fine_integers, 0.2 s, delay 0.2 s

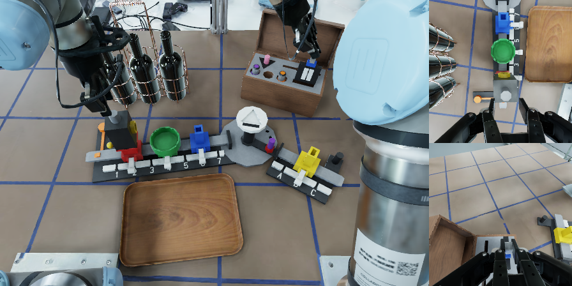R 611 -262 221, -23 -60 -76, -94 35 1, 15. L 402 261 242, -1 0 -100, -99 -16 1, 45. Camera 4 6 702, 54 1 -84, 1 -100 -1
61083,-26235,22146,14398,-20583,5129,1472,40204,26056,24210,23928,-20276,-102,4491

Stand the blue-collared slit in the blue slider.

61117,-26116,22708,14393,-20608,5157,13,40205,26056,24211,23922,-20279,-98,4438
